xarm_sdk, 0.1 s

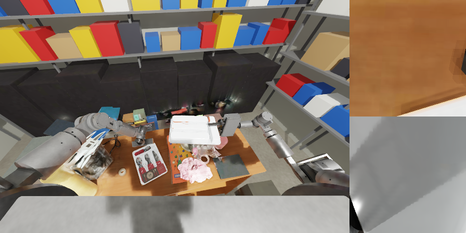R 526 -206 416, -9 100 0, -7 0 -100, 37. L 646 296 26, 46 9 -88, 19 -98 0, 96. Base. Camera 58 2 1006, 69 2 -72, 0 -100 -2
right.set_servo_cartesian([525.7, -205.5, 415.8, -89.9, 4.2, 5.0])
right.set_gripper_position(327)
left.set_servo_cartesian([646.3, 295.7, 25.7, 180.0, -28.3, 11.3])
left.set_gripper_position(849)
base.move(0.0, 0.0, 0.0)

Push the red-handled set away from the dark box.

right.set_servo_cartesian([525.8, -205.5, 416.0, -89.8, 4.3, 5.0])
right.set_gripper_position(180)
left.set_servo_cartesian([638.4, 287.6, 26.1, 179.9, -28.3, 10.6])
left.set_gripper_position(847)
